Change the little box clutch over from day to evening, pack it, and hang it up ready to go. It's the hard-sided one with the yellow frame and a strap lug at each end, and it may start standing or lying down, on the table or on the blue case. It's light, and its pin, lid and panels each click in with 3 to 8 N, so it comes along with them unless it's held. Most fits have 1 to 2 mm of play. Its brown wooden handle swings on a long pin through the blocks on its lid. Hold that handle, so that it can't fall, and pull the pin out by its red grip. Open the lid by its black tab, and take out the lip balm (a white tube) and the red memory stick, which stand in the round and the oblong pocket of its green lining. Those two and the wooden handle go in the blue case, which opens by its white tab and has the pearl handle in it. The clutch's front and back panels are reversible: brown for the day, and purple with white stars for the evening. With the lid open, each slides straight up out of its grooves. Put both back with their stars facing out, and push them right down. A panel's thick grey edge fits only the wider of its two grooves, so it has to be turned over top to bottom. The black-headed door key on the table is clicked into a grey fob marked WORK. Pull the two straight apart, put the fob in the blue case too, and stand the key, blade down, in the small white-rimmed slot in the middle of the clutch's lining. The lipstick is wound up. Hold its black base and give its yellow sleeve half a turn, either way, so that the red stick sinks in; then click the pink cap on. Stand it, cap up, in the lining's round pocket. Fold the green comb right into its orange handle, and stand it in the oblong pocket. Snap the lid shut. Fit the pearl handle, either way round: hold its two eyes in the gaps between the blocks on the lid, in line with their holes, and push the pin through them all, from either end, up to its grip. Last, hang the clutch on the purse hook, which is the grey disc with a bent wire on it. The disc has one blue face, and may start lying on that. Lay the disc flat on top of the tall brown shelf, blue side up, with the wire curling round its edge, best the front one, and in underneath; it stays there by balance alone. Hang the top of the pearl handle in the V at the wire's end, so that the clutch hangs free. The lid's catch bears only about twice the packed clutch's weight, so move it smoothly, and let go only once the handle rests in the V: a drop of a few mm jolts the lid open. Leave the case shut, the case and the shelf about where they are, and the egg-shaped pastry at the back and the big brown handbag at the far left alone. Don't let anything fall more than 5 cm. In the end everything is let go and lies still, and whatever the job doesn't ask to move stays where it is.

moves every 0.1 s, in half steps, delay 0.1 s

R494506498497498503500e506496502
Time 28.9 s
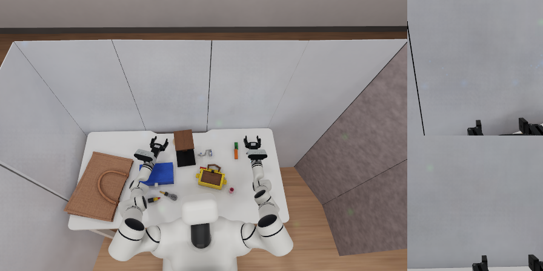C561 R581820429500523597600497501063e575760317 L447818422523520595597502476062e437761311

R483516495495496507500e514492508
R484514496494496508500e514492508
R492508499496498505500e510494507
hold
hold
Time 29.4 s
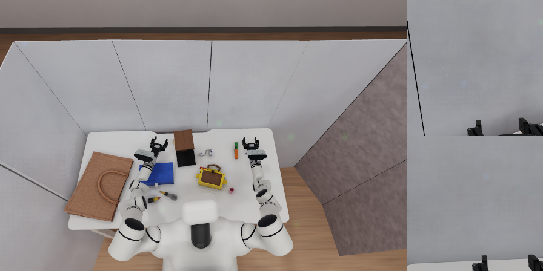C561 R578823428496527596600501504063e576759318 L447818422523520595597502476062e437761311

hold
hold
hold
hold
R499498502e502498501
R500494504502502501500e503496503
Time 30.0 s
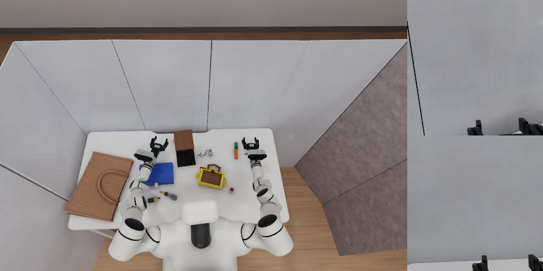C561 R578823428496527596600502503063e577758319 L447818422523520595597502476062e437761311

R501488509501502503500e503492508
R503482514502506505500e509486515
R505474519504508506500e508484517
R506470522504510506500e507482518
R504470521503510508500e512476523
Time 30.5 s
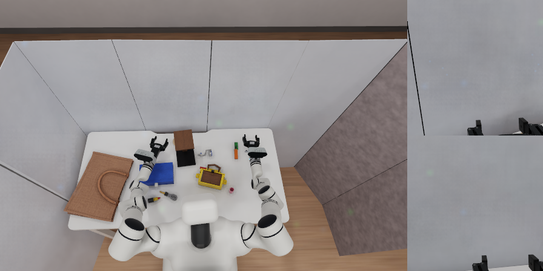C561 R579820431500525597600505499063e579755321 L447818422523520595597502476062e437761311

R505466524502512510500e513470525
R505464524500512511500e514466528
R501464522497512512500e515460530
R500464520495514511500e515458530
R492468514493514512500e512456529
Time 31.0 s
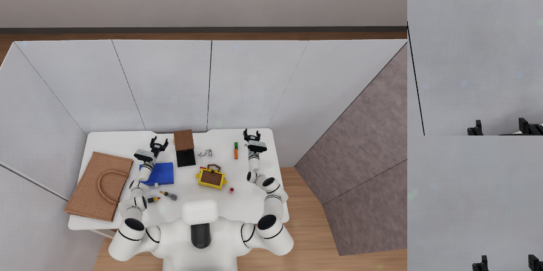C561 R580812436509527596598513487063e582747328 L447818422523520595597502476062e437761311

R483472508491512511500e510452528
R476474501487510510500e510448528
R466478492483508510500e512444527
R456480481478504510500e511440524
R447482471476500510500e512438523
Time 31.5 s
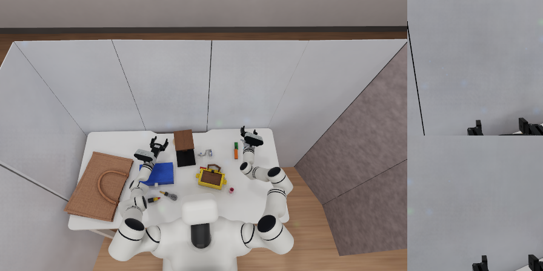C561 R574808435515541590595518475063e585735335 L447818422523520595597502476062e437761311

R440482462475496507500e509438519
R431484449472492505500e508436517
R425482436471488503500e507436514
R424480424470482500500e507436509
R425480411468478499500e508436506
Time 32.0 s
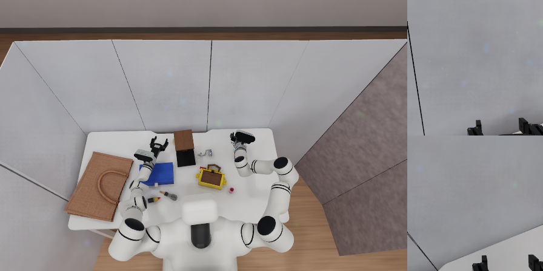C561 R557806420508564577596515477063e587719339 L447818422523520595597502476062e437761311

R429478402470476498500e506438502
R436478395471474496500e504442500
R442476391472472495500e503446497
R453476391475472494500e504450495
R465478389477470492500e502452494
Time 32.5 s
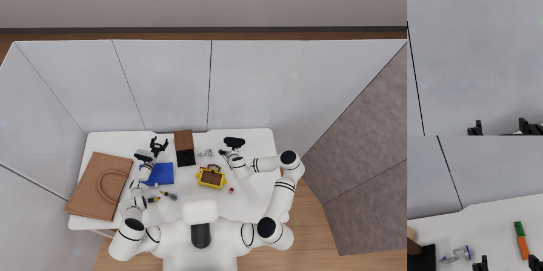C561 R540802393495583556600508497063e588705339 L447818422523520595597502476062e437761311

R474478393480472491500e503456493
R482478403482474490500e503462493
R489482413484474491500e503468493
R497486425486478492500e504472491
R499486441490484493500e503478493
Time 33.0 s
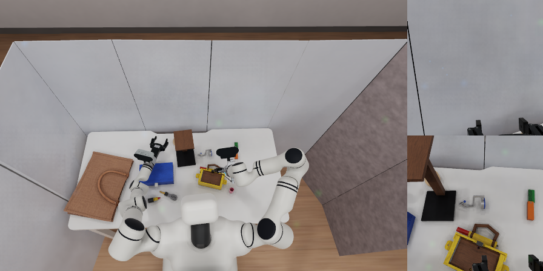C561 R534798366490592538598501521063e589696338 L447818422523520595597502476062e437761311

R500490459493488497500e502484494
R501494477496492498500e504490495
R499496491e501496498
hold
hold
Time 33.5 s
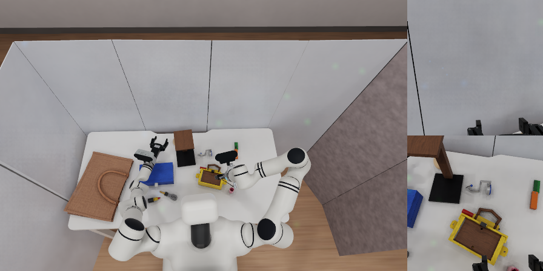C561 R535797359490594533596500528063e589692337 L447818422523520595597502476062e437761311

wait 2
Le500500500
L498500499e497500501
L494502498499502502500e496498500
L493502495e490496502
L489502495499504502500e488496502
L488502493497504501500e486494503
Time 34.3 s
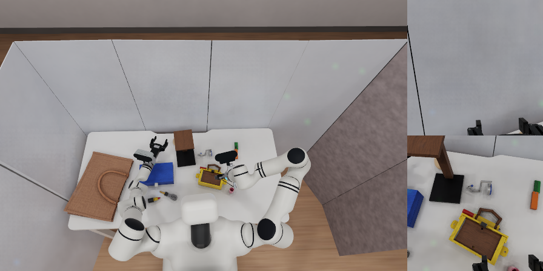C561 R534797359490594533596500528063e589692337 L446818422524521595597503475062e436760311

L485502494497504501500e483494504
L489502491498506504500e483492504
L486504487497508503500e481490505
L487504486496508500500e476488505
L488502486496510500500e476488505
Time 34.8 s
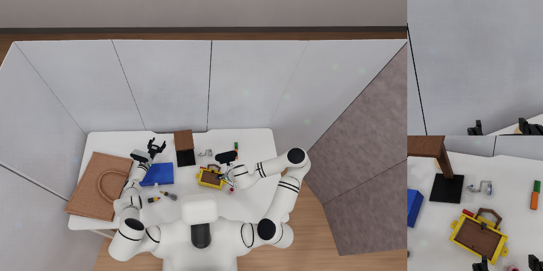C561 R534797359490594533596500528063e589692337 L443819419529524593595503470062e432759311

L495498487497512501500e475488502
L494496484497512501500e473488502
L493498480496512500500e469486502
L496496479496512500500e466482503
L500494478494514498500e464480502
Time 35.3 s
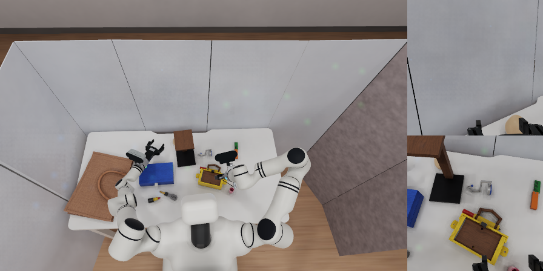C561 R534797359490594533596500528063e589692337 L443819415539528588591502459062e427756312

L505488478494514498500e463480500
L505484478496516498500e461478499
L510480476495518496500e466484492
L506480475496516498500e468484493
L505480472496518498500e467480495
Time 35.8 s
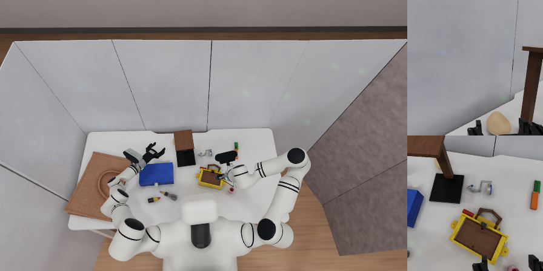C561 R534797359490594533596500528063e589692337 L446816408552531580584497446062e420751313

L511476470495520496500e475484494
L509478469497520501500e470480494
L512476466497520501500e463472495
L508472466496520500500e464470493
L507472464495520502500e468474493
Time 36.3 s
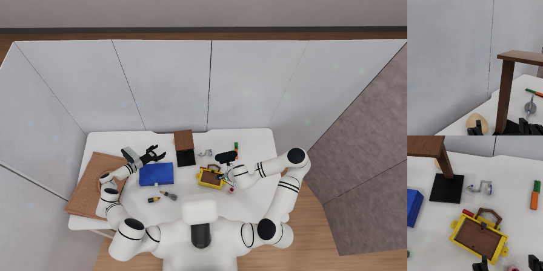C561 R534797359490594533596500528063e589692337 L450810400566533567573493432062e413746312

L504474465498520504500e471474492
L500476465498520506500e476478494
L498480464497520507500e476478494
L495478465497518507500e477476492
L491482466496518509500e477478492
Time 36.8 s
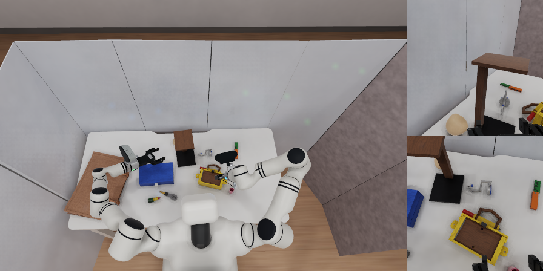C561 R534797359490594533596500528063e589692337 L451805391576538553559494420062e406740311

L485484468498518510500e482480492
L484486471497516512500e482480492
L480488474497512512500e480478491
L480486476499512513500e481478490
L476494475496512514500e486482492
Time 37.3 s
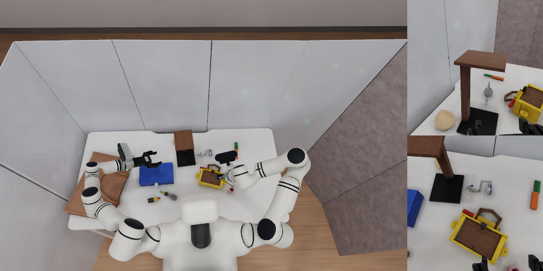C561 R534797359490594533596500528063e589692337 L448801383578547540547496412062e402735310

L478492480497510512500e489484495
L479494482498508510500e489486495
L480494485499506508500e491488496
L482496486499506508500e493490495
L485496489499504508500e493492495
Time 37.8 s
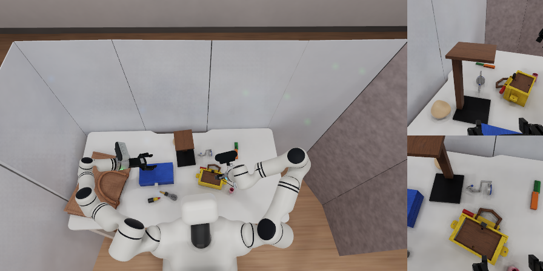C561 R534797359490594533596500528063e589692337 L443800378576556533541499409062e399732308

L488498493e494494498
L491500496e499496502
L494502498e501500503
hold
hold
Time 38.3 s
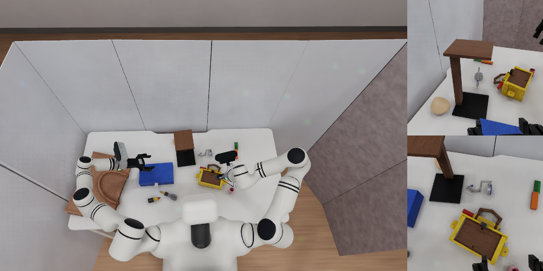C561 R534797359490594533596500528063e589693337 L441800377575558532540499408062e398730307

hold
hold
R491516516491512501500
R481532529483524499500
R473538538480528500472
R469540532478526501472
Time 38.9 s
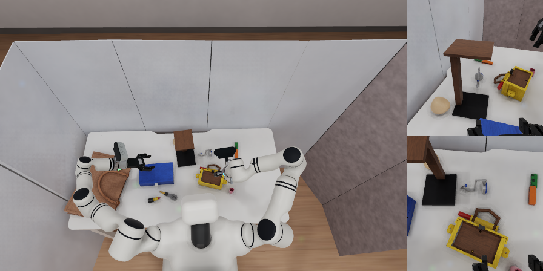C561 R533800363494596526598501518058e585695339 L441799377575558532540499408062e398730307

R471540533478528501482
R471542531478528500500
R484528517487518499500
R482524512489514500500
R482526516485518500500
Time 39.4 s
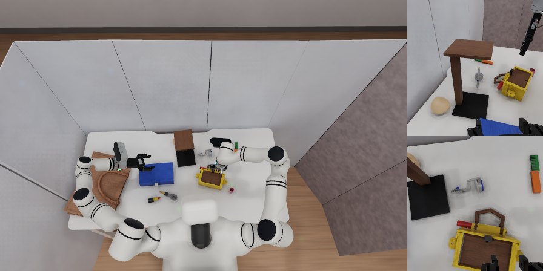C561 R528809370498599512600502497036e575704343 L441800377575558532540499408062e398730307

R482526521487518501500
R491518507491510501500
R491514505494508499500
R490514509492510499500
R490514509494508499500
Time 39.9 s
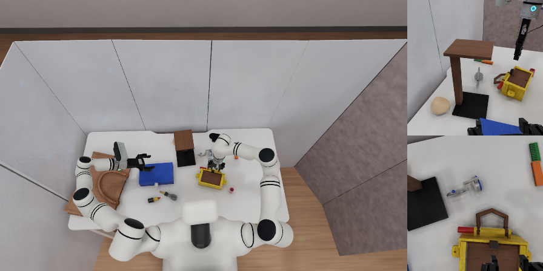C561 R525813374499600503599501486036e568710344 L441800377575558532540499408062e398730307

R491514505494508499500
R491512505494508499500
R491512507494508499500
R491512505493506501500
R495508502
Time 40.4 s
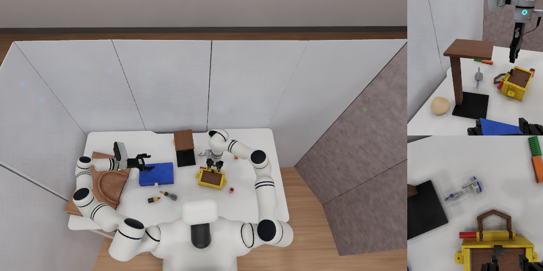C561 R523816377499600498598500479036e562714344 L441800377575558532540499408062e398730307

R496504498
R496502498
hold
hold
hold
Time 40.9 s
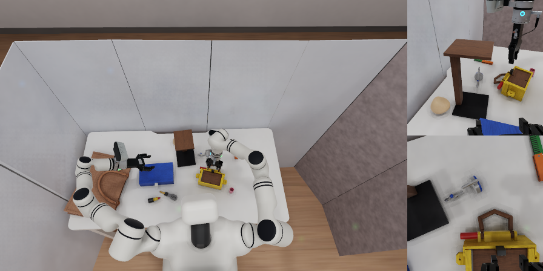C561 R523816377499600497598500478036e560716343 L441800377575558532540499408062e398730307

R499524497
R500544496
R501550494501502498500
R501540494
R498524495
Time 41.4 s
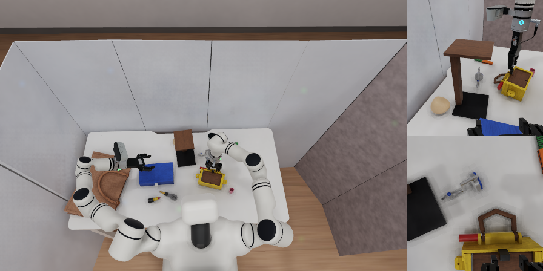C561 R522823376499600497597500478036e558720343 L441800377575558532540499408062e398730307

R501520498
R504520502
R504520502
R502518501
R500518500
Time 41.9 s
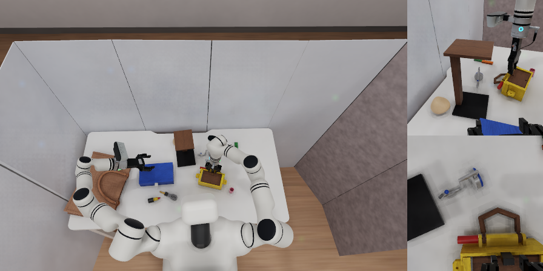C561 R522828376499600497597500477036e556723342 L441800377575558532540499408062e398730307

R501518498
R503518499
R504512502
R504506502
R502504501
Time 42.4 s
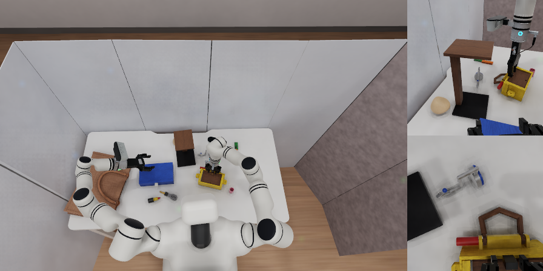C561 R522831375499600497597500477036e555726341 L441800377575558532540499408062e398730307

R502502501500500500465
R502502501500500500465
R502502501500500500478
R502502501500500500486
R502502501500500500486
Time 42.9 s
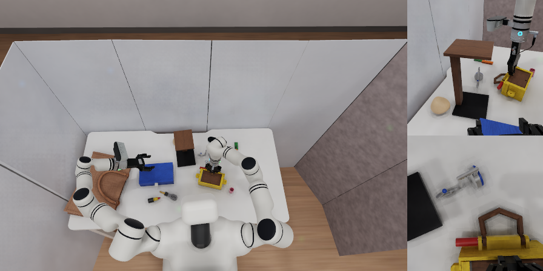C561 R522831375499600497597500477016e555726341 L441800377575558532540499408062e398730308

R500502500500500500486
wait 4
R500484500 L500500500529524513500
R501468498 L500500500559548525500
R500464496508492506490 L504498502566552528500
R497468497515484511490 L506498502566552528500
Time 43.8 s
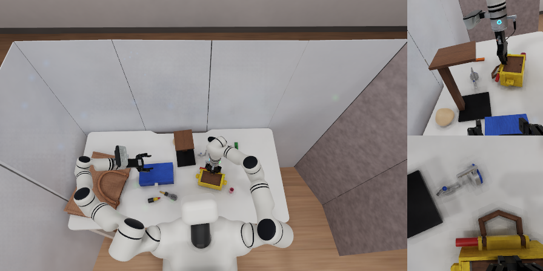C561 R522828374499600497598501478016e558723342 L440800377575558531516530406062e399731308

R498476490520478515490 L502500501566552528500
R499480491523478516490 L499500502566550528500
R495482485524476519490 L502498501564550527500
R494482484527476518490 L501500498566552528500
R494482482525476517490 L499500502567550526500
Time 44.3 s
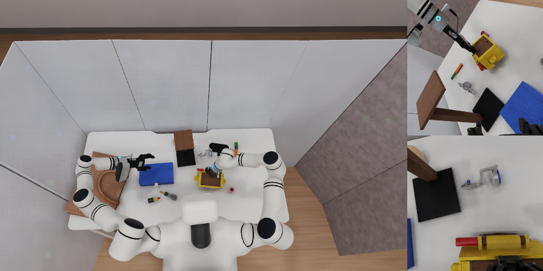C561 R520824370485598515599516498016e576716342 L441799377575558531462577449062e398731307

R490480483524474519490 L499500502566550528500
R492482483526476520490 L502500501566552528500
R495486481526478520490 L502500501566552528500
R496488479523480516490 L529502488532534527500
R497490477522484516490 L558504477500516526500
